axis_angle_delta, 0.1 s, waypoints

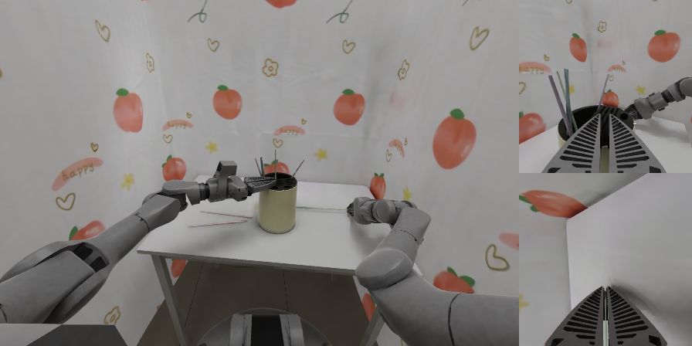R 507 -382 24, 81 -2 -59, -59 7 -81, 3. L 436 -25 208, 42 -90 -10, -91 -42 -1, 11. Base. Camera -242 25 594, 89 -1 -46, 0 -100 0

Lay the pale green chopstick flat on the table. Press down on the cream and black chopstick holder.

right position: 0.1 0.0 0.0; rotation: -0.13 0.63 0.77 0.3; gripper: 0.0
left position: 0.1 0.1 0.1; rotation: -0.78 -0.47 0.40 0.6; gripper: 1.1
base: -0.1 0.0 0.0
